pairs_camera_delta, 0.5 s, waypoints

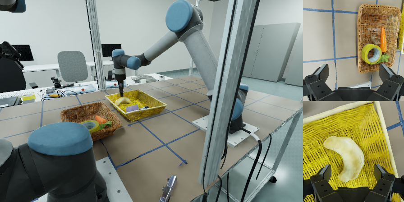R -220 -61 1062, -4 85 53, -19 -53 83, 73. L -538 -101 543, 30 78 54, 77 -54 35, 85. Camera 440, 0 -93 -38

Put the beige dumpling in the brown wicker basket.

R: position x=+4 y=+49 z=+37 rotation rx=+0.1 ry=+0.1 rz=-0.5 grip=-1 | L: position x=+0 y=+0 z=+0 rotation rx=-0.1 ry=+0.0 rz=-0.1 grip=+1
